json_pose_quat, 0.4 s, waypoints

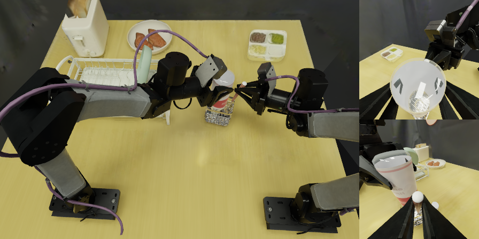R 327 -141 169, 47 86 -22, 86 -50 -13, 12. L 324 -87 202, 38 -89 -27, -92 -39 1, 56. Camera -74 7 710, 47 5 -88, 5 -100 -3
{"right": {"position": [0.327, -0.141, 0.169], "rotation": [0.355, -0.695, -0.353, -0.516], "gripper": 0.012}, "left": {"position": [0.324, -0.087, 0.202], "rotation": [0.335, 0.667, -0.437, 0.503], "gripper": 0.056}}

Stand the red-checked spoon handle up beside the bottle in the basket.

{"right": {"position": [0.328, -0.141, 0.169], "rotation": [0.355, -0.694, -0.354, -0.517], "gripper": 0.000}, "left": {"position": [0.324, -0.087, 0.194], "rotation": [0.332, 0.669, -0.434, 0.503], "gripper": 0.045}}
